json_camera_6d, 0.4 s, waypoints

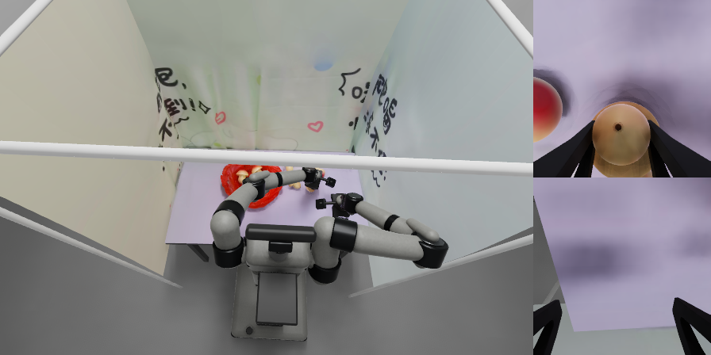R 322 164 1151, 0 50 87, 6 -87 50, 88. L 257 41 1335, 21 43 88, -37 87 -34, 40. Camera 1230, 0 -51 -86
{"right": {"position": [0.322, 0.164, 1.151], "rotation": [-0.998, -0.050, 0.030, 0.059, -0.866, 0.496], "gripper": 0.088}, "left": {"position": [0.257, 0.041, 1.335], "rotation": [0.906, 0.252, -0.339, -0.367, 0.866, -0.338], "gripper": 0.040}}

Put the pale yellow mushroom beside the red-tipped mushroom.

{"right": {"position": [0.322, 0.165, 1.151], "rotation": [-0.998, -0.052, 0.039, 0.065, -0.865, 0.498], "gripper": 0.089}, "left": {"position": [0.261, 0.044, 1.340], "rotation": [0.904, 0.256, -0.342, -0.370, 0.869, -0.329], "gripper": 0.033}}
